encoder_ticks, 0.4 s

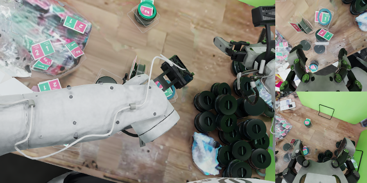R joints -89 -74 91 -126 -75 2 64, 458 -254 242, 81 9 -59, 12 -99 2, 120. L joints 31 -68 -2 -106 39 28 -64, 319 -39 129, 25 -30 -92, -82 -58 -4, 104. Camera 148 201 861, 25 -28 -92, -8 -96 27
1033,1207,3087,613,1193,2067,2773,120,2395,1277,2023,842,2488,2369,1321,104

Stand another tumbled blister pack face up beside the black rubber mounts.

1033,1207,3087,613,1193,2067,2773,120,2407,1268,2026,866,2491,2362,1339,105
